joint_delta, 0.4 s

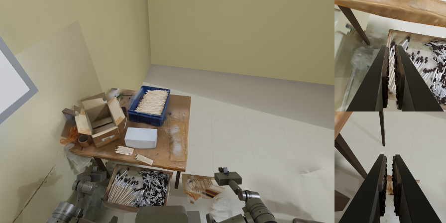R joints 65 -105 -70 -131 29 56 -11, 386 -422 115, 78 3 -63, 4 -100 0, 5. L joints 93 113 -87 -135 6 92 -11, 377 433 126, 58 -3 -81, -1 -100 3, 5. Camera -118 -5 1234, 70 -3 -71, -3 -100 2

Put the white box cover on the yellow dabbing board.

R653495442586457514480495 L475503497557503413505495
